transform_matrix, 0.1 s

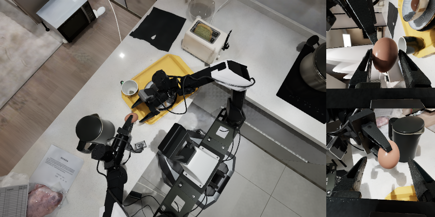R 370 -9 240, 30 91 -27, 91 -36 -20, 70. L 380 26 227, 29 -94 -18, -5 17 -98, 44. Camera 207 29 911, 13 -18 -98, -80 -59 0
right matrix: 0.278 0.911 0.304 0.370 0.188 -0.362 0.913 -0.009 0.942 -0.197 -0.272 0.240; gripper: 0.070
left matrix: -0.956 -0.052 0.289 0.380 -0.294 0.169 -0.941 0.026 0.000 -0.984 -0.177 0.227; gripper: 0.044

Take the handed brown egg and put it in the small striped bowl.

right matrix: 0.277 0.910 0.310 0.376 0.188 -0.367 0.911 0.004 0.942 -0.194 -0.273 0.235
left matrix: -0.955 -0.052 0.291 0.380 -0.295 0.171 -0.940 0.026 -0.001 -0.984 -0.178 0.227; gripper: 0.038
